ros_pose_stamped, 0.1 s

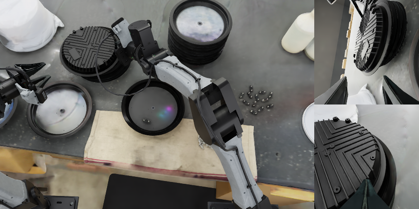R 535 115 104, 58 65 -49, 75 -66 2, 0. L 395 331 134, 73 -65 -23, -37 -9 -93, 45. Camera -33 -28 840, 42 0 -91, 4 -100 2
right_pose: {position: {x: 0.5347, y: 0.1152, z: 0.1040}, orientation: {x: -0.783, y: -0.363, z: -0.463, w: 0.201}}
right_gripper: {position: 0.0000}
left_pose: {position: {x: 0.3952, y: 0.3307, z: 0.1337}, orientation: {x: -0.428, y: 0.656, z: -0.601, w: 0.161}}
left_gripper: {position: 0.0451}

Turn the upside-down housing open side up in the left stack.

right_pose: {position: {x: 0.5274, y: 0.1223, z: 0.0989}, orientation: {x: -0.785, y: -0.368, z: -0.454, w: 0.208}}
left_pose: {position: {x: 0.3953, y: 0.3307, z: 0.1335}, orientation: {x: -0.429, y: 0.655, z: -0.601, w: 0.161}}
left_gripper: {position: 0.0459}
